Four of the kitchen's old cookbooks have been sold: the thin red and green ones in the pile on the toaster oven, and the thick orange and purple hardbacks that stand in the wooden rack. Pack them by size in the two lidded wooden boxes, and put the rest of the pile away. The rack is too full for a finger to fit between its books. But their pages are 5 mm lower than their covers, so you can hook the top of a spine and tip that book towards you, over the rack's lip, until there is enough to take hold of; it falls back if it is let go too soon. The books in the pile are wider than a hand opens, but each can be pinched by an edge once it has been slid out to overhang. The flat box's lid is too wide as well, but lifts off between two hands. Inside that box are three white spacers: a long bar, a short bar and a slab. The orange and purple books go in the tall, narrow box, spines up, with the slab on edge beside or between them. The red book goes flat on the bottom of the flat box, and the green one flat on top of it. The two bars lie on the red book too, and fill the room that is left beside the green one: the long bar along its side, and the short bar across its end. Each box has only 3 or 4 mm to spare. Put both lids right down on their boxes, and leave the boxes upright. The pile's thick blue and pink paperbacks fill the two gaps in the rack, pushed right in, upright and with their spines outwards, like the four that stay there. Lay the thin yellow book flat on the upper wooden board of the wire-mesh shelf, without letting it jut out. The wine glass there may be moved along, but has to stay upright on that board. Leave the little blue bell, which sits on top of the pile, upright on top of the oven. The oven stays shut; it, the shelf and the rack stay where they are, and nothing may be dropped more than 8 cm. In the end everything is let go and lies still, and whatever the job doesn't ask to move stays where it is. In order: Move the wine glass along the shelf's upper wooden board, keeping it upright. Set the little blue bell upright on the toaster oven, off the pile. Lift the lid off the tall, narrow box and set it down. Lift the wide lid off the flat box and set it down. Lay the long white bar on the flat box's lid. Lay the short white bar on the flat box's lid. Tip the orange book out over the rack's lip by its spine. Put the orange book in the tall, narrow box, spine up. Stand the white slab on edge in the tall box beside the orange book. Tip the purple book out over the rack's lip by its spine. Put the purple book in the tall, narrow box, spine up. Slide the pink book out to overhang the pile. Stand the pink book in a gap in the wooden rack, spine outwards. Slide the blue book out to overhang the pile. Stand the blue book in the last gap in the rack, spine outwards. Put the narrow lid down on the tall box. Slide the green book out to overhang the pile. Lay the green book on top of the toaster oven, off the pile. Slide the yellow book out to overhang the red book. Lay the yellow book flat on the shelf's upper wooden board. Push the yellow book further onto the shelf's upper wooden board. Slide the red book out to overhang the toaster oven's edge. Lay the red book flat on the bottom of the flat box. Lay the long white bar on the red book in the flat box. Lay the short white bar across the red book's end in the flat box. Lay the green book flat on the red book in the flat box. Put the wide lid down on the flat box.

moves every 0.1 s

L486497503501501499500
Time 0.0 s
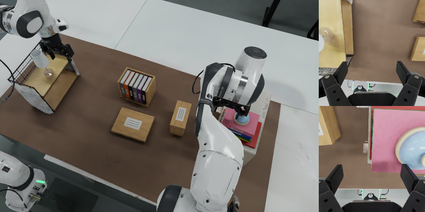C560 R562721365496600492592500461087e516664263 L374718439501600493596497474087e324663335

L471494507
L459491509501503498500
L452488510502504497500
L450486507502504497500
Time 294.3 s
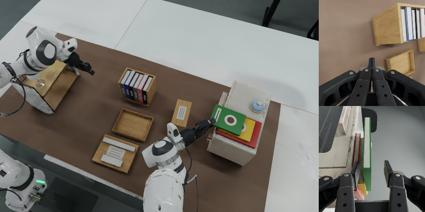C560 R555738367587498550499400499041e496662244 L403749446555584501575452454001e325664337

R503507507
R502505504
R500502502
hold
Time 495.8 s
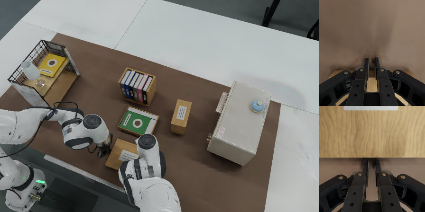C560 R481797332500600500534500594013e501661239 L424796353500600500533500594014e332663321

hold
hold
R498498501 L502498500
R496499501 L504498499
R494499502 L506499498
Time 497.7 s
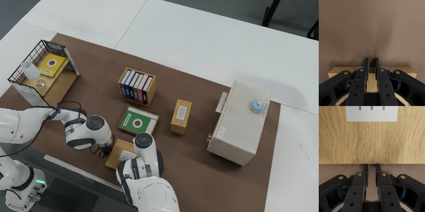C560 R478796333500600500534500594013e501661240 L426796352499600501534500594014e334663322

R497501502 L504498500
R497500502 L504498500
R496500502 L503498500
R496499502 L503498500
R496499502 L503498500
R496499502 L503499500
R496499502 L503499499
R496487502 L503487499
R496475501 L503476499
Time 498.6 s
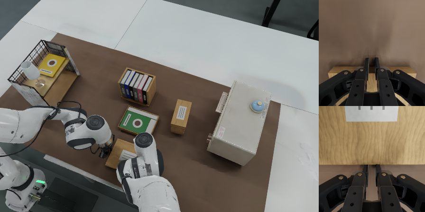C560 R479796333500600499535501594013e501661240 L427796352499600501533500594014e334663322

R496464501 L503466499
R496454501 L502457497
R498453507 L503456500
R499456513502498501500 L504458502499502498500
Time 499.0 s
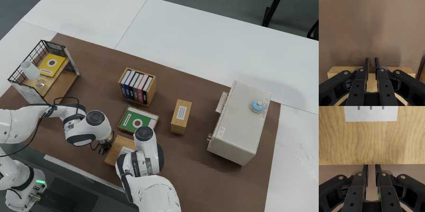C560 R479788335500600498536502593013e502661238 L427788355498600502532499595014e331663319

R503468525502498502500 L508467512498503498500
R506479535500498503500 L511477521496503499500
R505488532500498503500 L511486520496503500500
R506496538498499504500 L512493526495503501500
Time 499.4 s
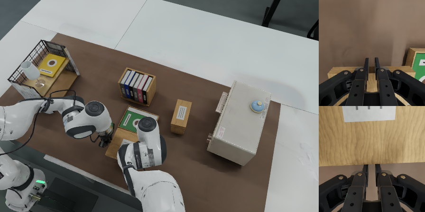C560 R481782343498600499537501593013e503661240 L429780362499600502532498595014e330663319

R508501542497499504500 L513498530495503502500
R508502539497498503500 L513501527495504502500
R509502543497498503500 L515501530495504503500
R509501544497498503500 L515501532495505503500
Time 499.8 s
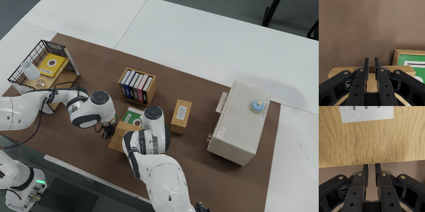C560 R484783355496600497537504593013e503662252 L431779372497600500531501595014e334664326

R507499539497498503500 L514500528496505503500
R508498541497498503500 L515499530496505503500
R508498543497498504500 L515499532496505503500
R506497538498498504500 L514498527496505502500
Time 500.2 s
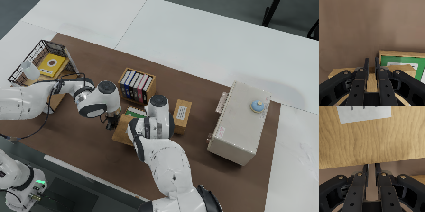C560 R488783367493600495538507592013e505664263 L434779382494600498532504595014e339666334

R507497540498498504500 L515498530496505502500
R507497542498498504500 L515498532495505502500
R505497537498498504500 L513498527496505502500
R503498532498498503500 L513498527496505502500
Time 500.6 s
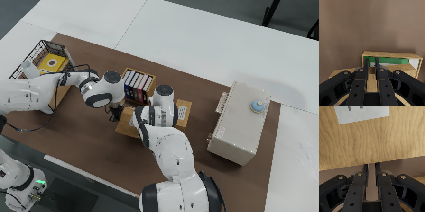C560 R491784377491599494539509592013e506667273 L437779392493600496532506594014e343669341

R502499525498497503500 L513498524496505502500
R500499518498497503500 L512498520496505502500
R499497514499497503500 L511497517496505502500
R498495510499497503500 L510498511497505501500
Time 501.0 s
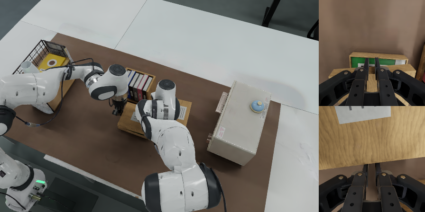C560 R492786384490599492539511591013e507670280 L439779401490599495533508594014e347672348

R497493506500497502500 L508499508497505501500
R497492502500497502500 L507499505497505501500
R496491500500497502500 L506500503497505501500
R496491499500497502500 L506500502497505500500
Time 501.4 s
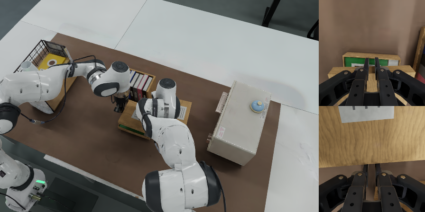C560 R493787385490599492539512591013e508671282 L440779404489599494533509594014e349675351

R496491499500497502500 L506500502497505500500
R496491499500497502500 L505500503497504500500
R496492499 L505499501497504500500
R496494498 L504498498498504500500
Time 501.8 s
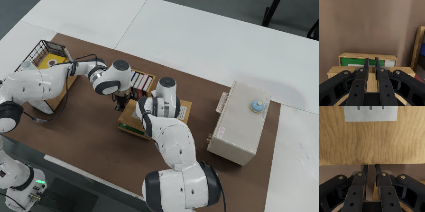C560 R492785386489599491537512592013e508671282 L441780407489599493533510594014e350676353

R497496497 L504498496498504500500
R497497497 L503497494498504500500
R497498497 L503497494498504500500
R497498497 L503497493498504500500
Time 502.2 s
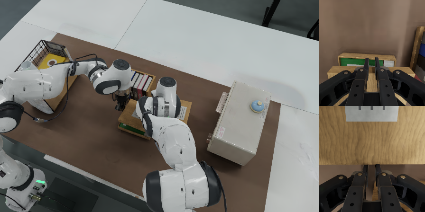C560 R492785386489599491537512592013e508671282 L441780407489599493533510594014e350676353

R497498497 L503498493498504500500
R497498497 L503498493498504500500
R497498497 L503498493498504500500
R497498497 L503498494498504500500
R497498497 L503498494498504500500
R497498497 L503498494498504500500
R497498497 L503498494498504500500
R497502496 L503501493498504500500
R497506495 L503504492498504500500
R496507494 L503504492498504500500
R496510494 L503505492498504500500
R496512494 L503506492498504500500
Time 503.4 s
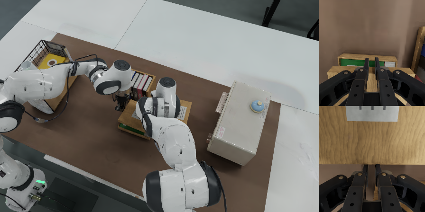C560 R492786385489599490536513592013e508671282 L441781407488599492533511594014e351677354

R497513494 L503506492498504500500
R497512496 L503504492498504500500
R498510498 L504505492498504500500
R498508499 L503506492498504500500
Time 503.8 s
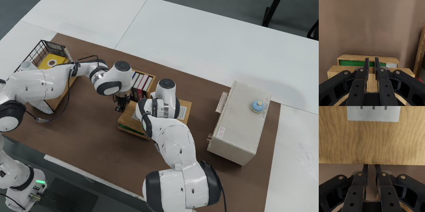C560 R492787384489599490536514592013e508671282 L441783406488599491533512593014e351677354

R498506500 L504506492498503499500
R498506500 L504504492499503499500
R498506500 L504502493499503499500
R498505499 L504500493499503499500
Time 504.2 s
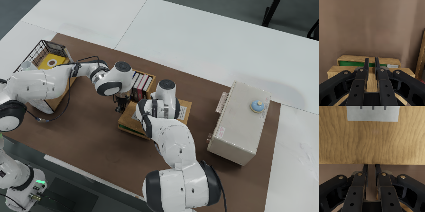C560 R492788384489599491536513592013e508671282 L440784406487599491533513593014e352678355

R499503499 L504500493499503499500
L504500493499503499500
L504500493499503499500
R499498500 L504500494499503499500
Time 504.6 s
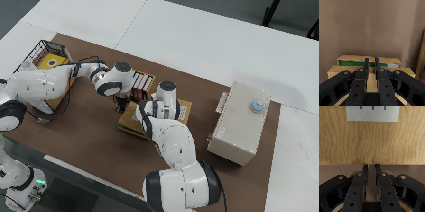C560 R492789384488599491537513592013e508671282 L441784405487599491534513593014e352678355

R498498500 L504500494499503499500
R498498500 L504500494499503499500
R498498500 L504500494499503499500
R498498500 L504500494499503499500
R498498500 L504500494499503499500
R498498500 L504500494499503499500
R498498500 L504500494499503499500
R498498500 L504500495499503499500
R498498500 L503500494499503499500
R496498499 L501500493500503499500
R494497497 L498499492
R491497496 L496499490
R489497495 L494499489
R487496495 L492497489500503498500
R486495495 L491495488500502498500
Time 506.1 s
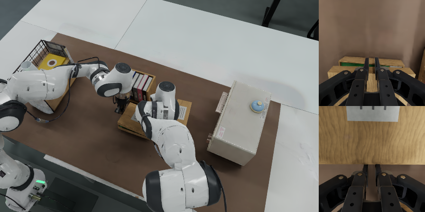C560 R491790383488599490536513592013e508671282 L439785405486599490534514593014e351677354

R485493495 L490494488501502498500
R484492494 L489494488501502497500
R484492493 L489494487501502497500
R483492492 L489494487500502497500
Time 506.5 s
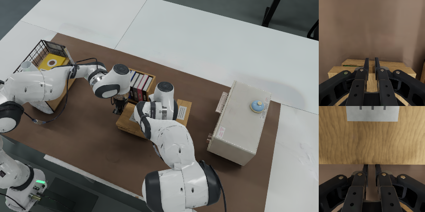C560 R489790383488599491535513593013e507671282 L437785403486599492534513593014e350676353

R483491490 L489494487500502497500
R483491490 L489494487499502497500
R483490489 L488494486499502497500
R483490489 L488494486499501497500
